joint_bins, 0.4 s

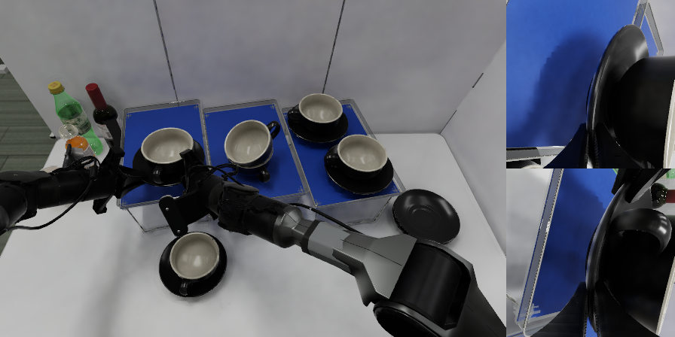R joints 55 121 -94 -47 18 -36, 390 145 196, 64 53 -56, 45 32 83, 5. L joints 14 91 -54 -72 49 19, 394 245 197, 58 -58 -57, 38 -43 82, 4. Camera 1 8 732, 61 0 -79, 0 -100 0

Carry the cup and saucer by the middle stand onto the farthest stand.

131 153 100 110 139 152 0 135 157 102 138 140 134 0
